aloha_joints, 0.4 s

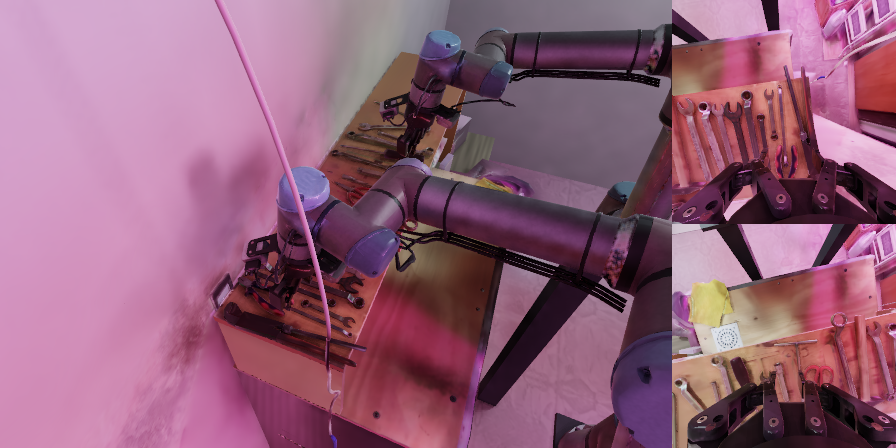R joints 90 -82 93 -107 -91 13, 578 -184 408, 12 -2 -99, 23 97 1, 36. L joints 78 -72 84 -109 -89 -3, 663 307 382, 13 -1 -99, 14 99 1, 71. Camera 405 698 1092, 27 -62 -74, -92 -40 0
[1.358, -1.255, 1.471, -1.911, -1.553, -0.057, 0.81, 1.568, -1.425, 1.616, -1.875, -1.589, 0.236, 0.41]

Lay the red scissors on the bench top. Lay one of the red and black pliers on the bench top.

[1.363, -1.010, 1.201, -1.819, -1.568, -0.030, 0.81, 1.676, -1.094, 1.295, -1.763, -1.564, 0.420, 0.42]
